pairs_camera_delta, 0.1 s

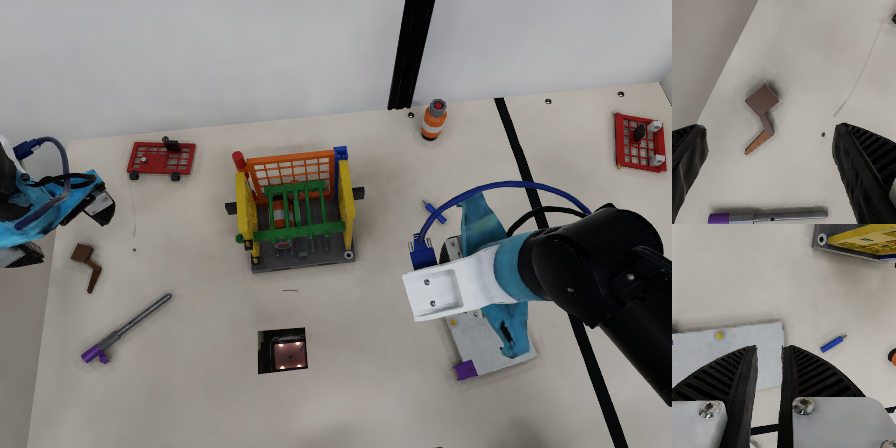R 142 62 558, -15 16 97, -26 -96 12, 15. L -373 16 652, -11 29 95, 79 -56 26, 79. Camera 686, 0 -42 -91

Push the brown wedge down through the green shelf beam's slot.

R: position x=+8 y=+13 z=-5 rotation rx=-3.6 ry=-2.4 rz=+12.6 grip=+3 | L: position x=-11 y=+8 z=+3 rotation rx=-1.5 ry=-1.2 rz=-0.5 grip=+1
